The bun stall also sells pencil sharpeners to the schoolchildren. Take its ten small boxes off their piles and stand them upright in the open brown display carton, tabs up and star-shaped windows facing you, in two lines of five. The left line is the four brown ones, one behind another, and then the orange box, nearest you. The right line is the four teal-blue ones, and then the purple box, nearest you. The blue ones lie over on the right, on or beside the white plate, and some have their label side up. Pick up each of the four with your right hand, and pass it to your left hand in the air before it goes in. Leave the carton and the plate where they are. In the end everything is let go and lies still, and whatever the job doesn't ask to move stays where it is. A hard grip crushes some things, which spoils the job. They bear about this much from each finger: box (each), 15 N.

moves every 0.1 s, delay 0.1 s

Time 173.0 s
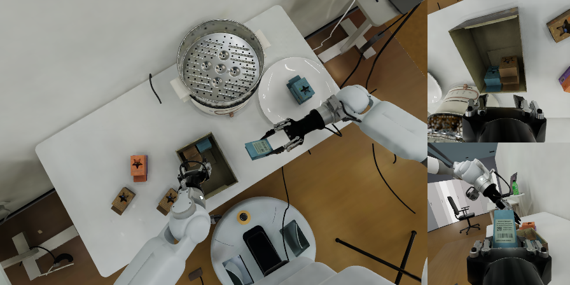C582 R537711274412516454458521588051e661665249 L485718267510577563402519492066e432639149

L514446496517530490500
L524455497517530489500
L528462498518530489500
L537479500517530490500e501513509
Re501494505 L541493503516529490500e502523528
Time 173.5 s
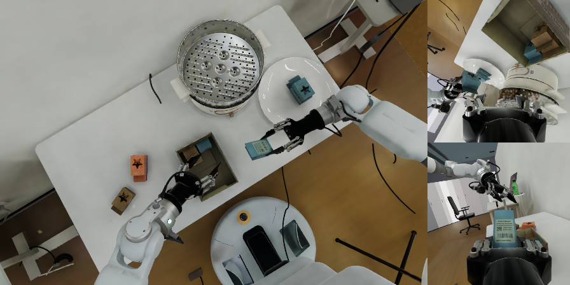C582 R537711274413516454458521588051e661664250 L501696265561548563421529554068e431635137

Re501493505 L545505507516529489500
L541514511516528490500
L528517510510519493500
L515515509506512496500
L504506506504505499500
